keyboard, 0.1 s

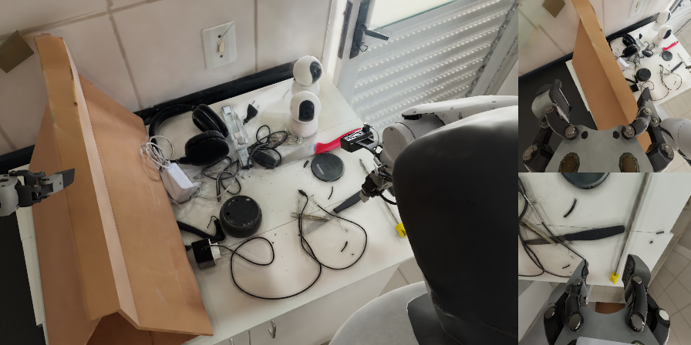R 266 894 537, -9 99 11, 88 2 48, 62. L -332 541 361, 3 61 79, 100 1 -4, 121. Camera 956, 0 83 55, 100 0 0

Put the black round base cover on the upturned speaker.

R> a10 w11 i1 q2 j1 z12
